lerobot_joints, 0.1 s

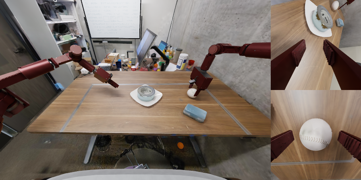R joints 27 66 -49 -56 133 77 -69, 601 -438 64, 0 0 -100, 100 -8 0, 92. L joints -6 59 0 -69 -136 70 12, 594 145 116, -8 -74 -66, -68 -45 58, 36. Base. Camera 58 1 513, 77 0 -63, 0 -100 -1
{"right_j1.pos": 27.3, "right_j2.pos": 66.3, "right_j3.pos": -49.2, "right_j4.pos": -55.9, "right_j5.pos": 132.6, "right_j6.pos": 77.3, "right_j7.pos": -69.2, "right_grip.pos": 100, "left_j1.pos": -6.5, "left_j2.pos": 58.8, "left_j3.pos": 0.0, "left_j4.pos": -69.4, "left_j5.pos": -136.1, "left_j6.pos": 70.0, "left_j7.pos": 12.2, "left_grip.pos": 39, "forward.pos": 0.0, "left.pos": 0.0, "turn_left.pos": 0.0}

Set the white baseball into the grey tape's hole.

{"right_j1.pos": 26.0, "right_j2.pos": 66.2, "right_j3.pos": -49.4, "right_j4.pos": -56.4, "right_j5.pos": 132.3, "right_j6.pos": 75.9, "right_j7.pos": -69.0, "right_grip.pos": 64, "left_j1.pos": -6.5, "left_j2.pos": 58.8, "left_j3.pos": 0.0, "left_j4.pos": -69.4, "left_j5.pos": -136.1, "left_j6.pos": 70.0, "left_j7.pos": 12.2, "left_grip.pos": 39, "forward.pos": 0.0, "left.pos": 0.0, "turn_left.pos": 0.0}
